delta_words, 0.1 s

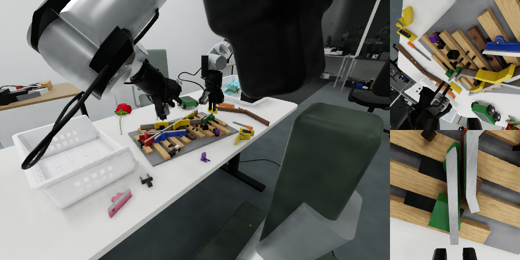R 96 376 937, -1 100 0, -85 0 53, 17. L -78 245 687, 53 70 47, -84 51 19, 26. Camera 447, 0 48 88, 100 0 0

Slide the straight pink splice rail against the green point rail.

R right 0 tipaway 0 close 1 L left 5 down 1 near 12 tipleft 1 close 1
